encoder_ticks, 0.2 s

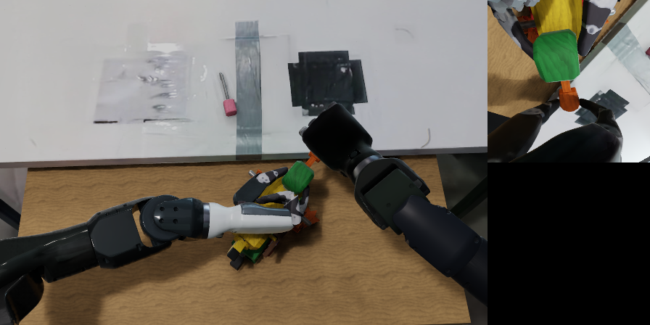R joints -50 -37 49 -5 -54 9 34, 527 -132 99, 32 -7 -95, 70 69 18, 26, tips 0 103 169, 1 147 186, -13 98 116, -31 103 119, -51 105 116. L joints -54 29 -71 7 136 1 23, 468 -86 102, 81 -48 -33, -57 -79 -24, 37, tips 36 88 175, 37 143 185, 37 94 119, 53 96 115, 70 102 112. Camera 126 -17 905, 42 2 -91, 4 -100 0
1481,1631,2605,1992,1430,2145,2433,26,0,103,169,1,147,186,-13,98,116,-31,103,119,-51,105,116,1430,2382,1241,2125,3593,2054,2313,37,36,88,175,37,143,185,37,94,119,53,96,115,70,102,112

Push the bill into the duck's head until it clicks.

1484,1632,2605,1983,1428,2145,2439,0,0,102,170,1,147,186,-13,98,116,-31,103,119,-51,105,116,1430,2382,1241,2125,3593,2054,2313,0,36,88,175,37,142,185,37,94,119,53,96,115,70,102,111
